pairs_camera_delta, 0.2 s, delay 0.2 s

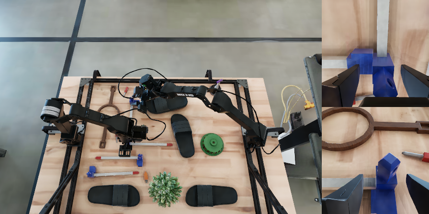R -152 -37 1140, -79 24 57, 2 -91 41, 46. L -168 179 1040, -3 43 90, -1 90 -43, 46. Camera 1054, 0 -43 -90

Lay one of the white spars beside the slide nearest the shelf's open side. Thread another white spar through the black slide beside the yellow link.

R: position x=-10 y=+2 z=+8 rotation rx=-0.3 ry=+0.1 rz=+0.1 grip=-45 | L: position x=+0 y=+2 z=+3 rotation rx=+0.0 ry=+0.0 rz=-0.2 grip=-46
